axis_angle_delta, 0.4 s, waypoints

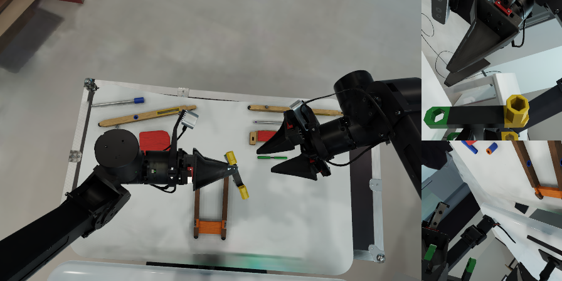R 316 -103 231, -28 79 -55, -47 -61 -64, 53. L 288 -25 270, 7 -99 -11, -32 -12 94, 8. Camera 226 3 759, 22 1 -98, 7 -100 0

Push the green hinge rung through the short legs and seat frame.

right position: 1.6 -3.8 -6.8; rotation: 0.04 -0.75 0.66 44.2; gripper: 3.6
left position: 0.1 0.0 0.0; rotation: 0.14 -0.79 -0.60 0.6; gripper: 0.0
